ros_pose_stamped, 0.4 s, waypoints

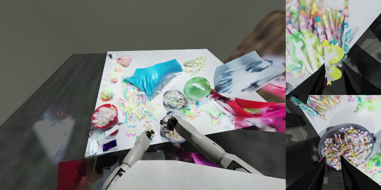R 393 -208 261, 0 0 -100, 95 -31 0, 36. L 310 26 94, 0 0 -100, -77 -64 0, 39. Base. Camera 159 59 1157, 60 1 -80, 0 -100 -1
right_pose: {position: {x: 0.3928, y: -0.2078, z: 0.2614}, orientation: {x: 0.809, y: 0.588, z: 0.000, w: 0.002}}
right_gripper: {position: 0.0355}
left_pose: {position: {x: 0.3098, y: 0.0260, z: 0.0942}, orientation: {x: -0.905, y: 0.426, z: 0.001, w: 0.000}}
left_gripper: {position: 0.0390}
base: {forward: 0.0000, left: 0.0000, turn_left: 0.000}

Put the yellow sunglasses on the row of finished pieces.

right_pose: {position: {x: 0.3929, y: -0.2080, z: 0.2614}, orientation: {x: 0.809, y: 0.588, z: 0.000, w: 0.002}}
right_gripper: {position: 0.0365}
left_pose: {position: {x: 0.3077, y: 0.0246, z: 0.0840}, orientation: {x: -0.903, y: 0.429, z: 0.001, w: 0.001}}
left_gripper: {position: 0.0000}
base: {forward: 0.0000, left: -0.0002, turn_left: -0.001}
